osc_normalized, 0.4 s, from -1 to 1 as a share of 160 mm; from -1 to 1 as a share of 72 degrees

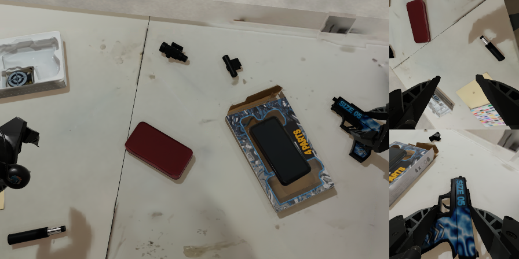R 455 -462 19, 46 46 -76, 71 -71 0, 63. L 320 276 166, 25 -8 -97, -80 54 -25, 82. Camera 85 -14 865, 39 -5 -92, -3 -100 4

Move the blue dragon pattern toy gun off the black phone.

[0.001, -0.005, 0.008, -0.002, 0.000, 0.003, 0.44, -0.006, 0.003, -0.009, -0.001, 0.001, 0.005, -1.00]
